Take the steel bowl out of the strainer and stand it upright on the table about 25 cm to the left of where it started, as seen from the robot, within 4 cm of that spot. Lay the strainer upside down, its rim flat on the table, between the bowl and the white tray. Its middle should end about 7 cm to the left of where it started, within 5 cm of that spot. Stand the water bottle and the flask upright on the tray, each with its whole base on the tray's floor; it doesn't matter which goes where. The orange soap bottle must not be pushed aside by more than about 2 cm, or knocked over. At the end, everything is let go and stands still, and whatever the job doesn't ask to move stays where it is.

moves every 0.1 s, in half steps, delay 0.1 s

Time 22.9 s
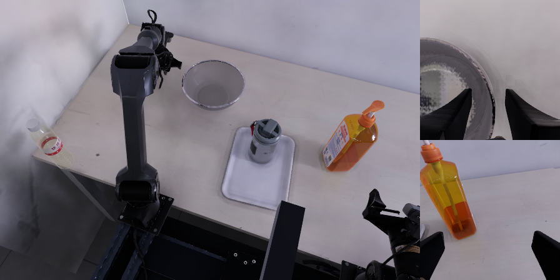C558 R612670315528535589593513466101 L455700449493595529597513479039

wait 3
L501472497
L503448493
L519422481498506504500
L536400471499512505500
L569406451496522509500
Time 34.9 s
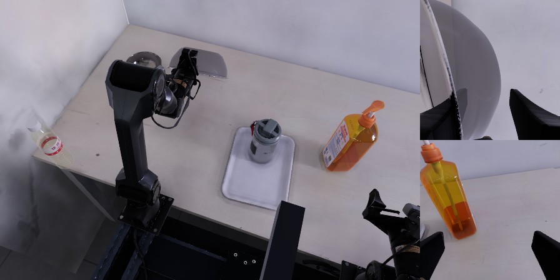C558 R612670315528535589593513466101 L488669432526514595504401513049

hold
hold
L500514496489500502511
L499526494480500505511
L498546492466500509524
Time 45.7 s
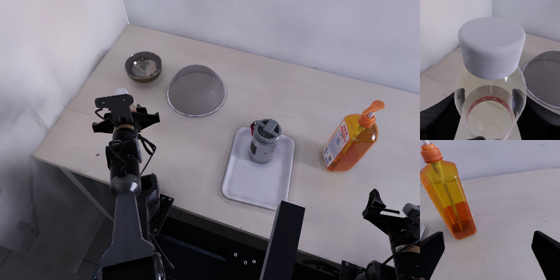C558 R612670315528535589593513466101 L448663376484545588599502517055

L648526482492576498490
L648524473492574498490
L645524465493574500490
L647520457493574500490
L647518453494572501490
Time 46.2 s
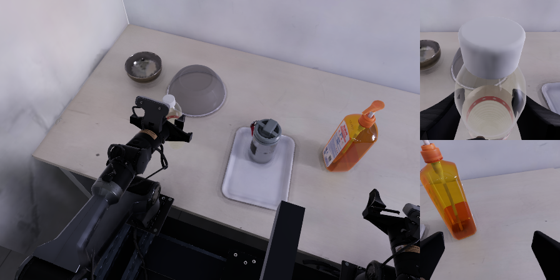C558 R612670315528535589593513466101 L479665371535545582592501461055

L648512443496572500490
L648506435498570501490
L650500427498566501490
L650494423501564502490
L638500423503556501490
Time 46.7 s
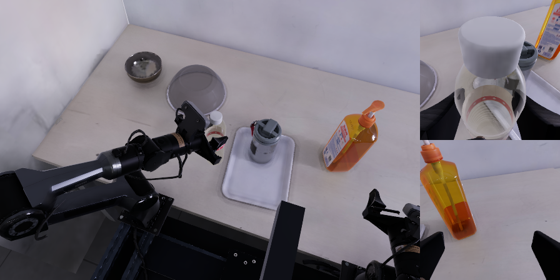C558 R612670315528535589593513466101 L510666358571547552559500419055

L626510423502550499490
L594532438500536500490
L569546451498526501490
L539552472499516503490
L518554484499508503490
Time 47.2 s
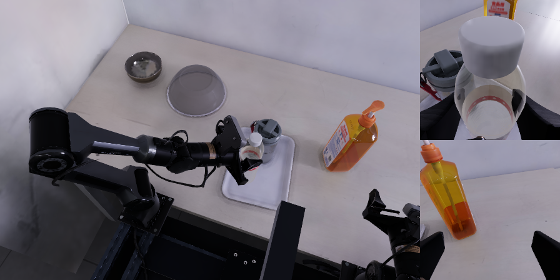C558 R612670315528535589593513466101 L532670345584547528532500405055

L503546493
L497538495
L495528496498500504528
L493520497499500503528
L493518497498500504522
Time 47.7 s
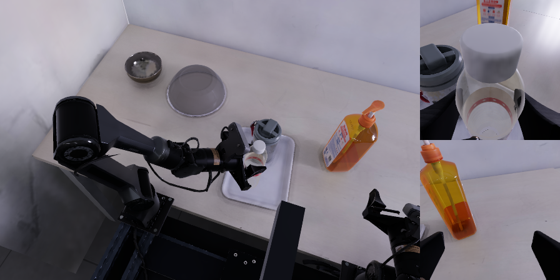C558 R612670315528535589593513466101 L535674344586544527530501405068

L484536493497500514500
L480546494494500518500
L479548492494500520500
L480546494494500518500
L481540495496500516500
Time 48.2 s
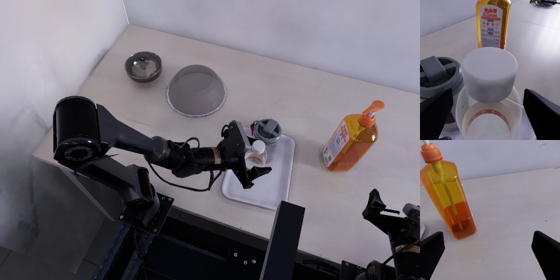C558 R612670315528535589593513466101 L536673344587541527530500404081

L486528497497500511500
L493514497499500505500
L497506499
hold
hold
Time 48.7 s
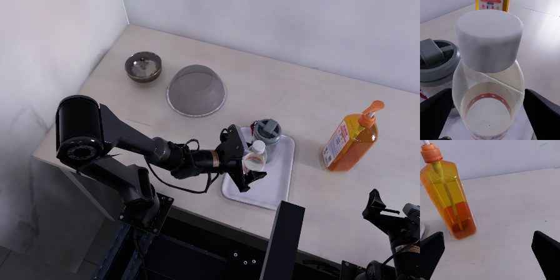C558 R612670315528535589593513466101 L533677344584547526529500404081

L478486495
L454474486
L427454477
L411444473
L413442473
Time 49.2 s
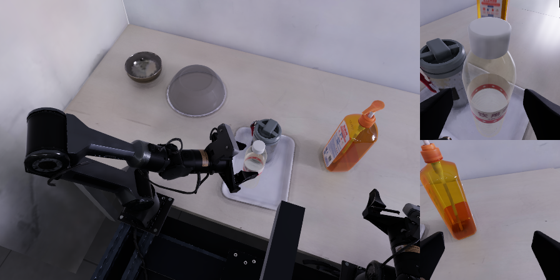C558 R612670315528535589593513466101 L525672341585546527530501404081

L422448475
L451466485
L478474495
L496482500
L501482502
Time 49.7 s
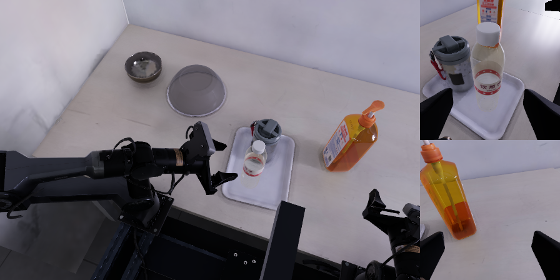C558 R612670315528535589593513466101 L513666337584548525528500404081

L502480503503498493500
L504480502503498493500
L503484501
L502490499
L502496499
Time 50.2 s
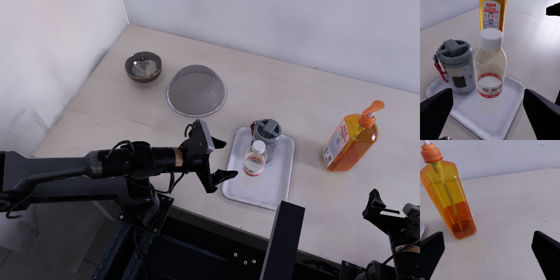C558 R612670315528535589593513466101 L514664338585546526530500404081

hold
hold
hold
hold
hold
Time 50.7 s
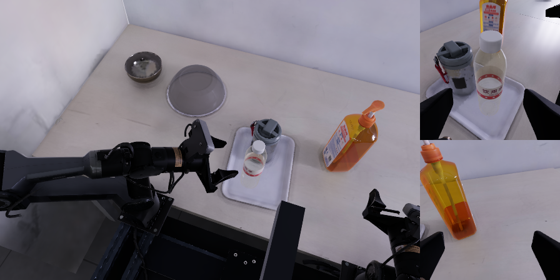C558 R612670315528535589593513466101 L514663338585546526530500405081

hold
hold
hold
hold
hold
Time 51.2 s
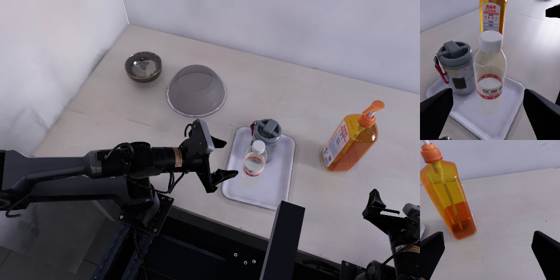C558 R612670315528535589593513466101 L514663338585546526530500405081

hold
hold
hold
hold
hold
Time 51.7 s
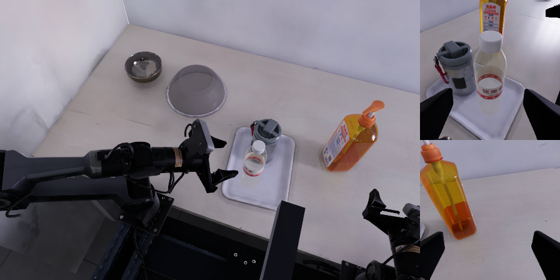C558 R612670315528535589593513466101 L514663338585546526530500405081

done
